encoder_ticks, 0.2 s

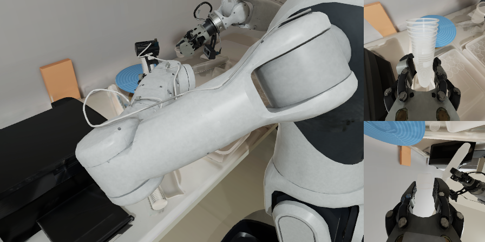R joints -34 -36 43 -98 155 27 -40, 527 -136 279, 47 71 -53, -86 50 -9, 41. L joints 31 -44 -15 -115 28 35 -22, 497 55 233, 78 -45 -43, -50 -87 0, 44. Camera -93 616 664, 51 -62 -59, -78 -63 0
1663,1635,2542,937,3816,2357,1592,41,2402,1550,1875,737,2363,2451,1798,44

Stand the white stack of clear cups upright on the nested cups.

1663,1611,2563,978,3880,2375,1553,34,2422,1511,1870,793,2383,2433,1872,30
